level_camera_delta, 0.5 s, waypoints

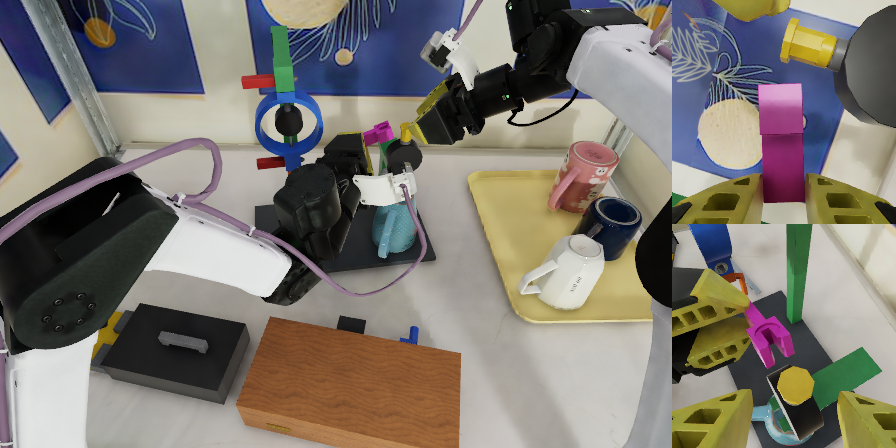R 118 337 541, -76 56 32, 38 -2 93, 41. L 30 372 534, 30 -14 94, 28 96 5, 20. Camera 606, -1 71 70, 100 1 0

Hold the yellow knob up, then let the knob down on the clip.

R489515508498500499501 L500499500499500501487
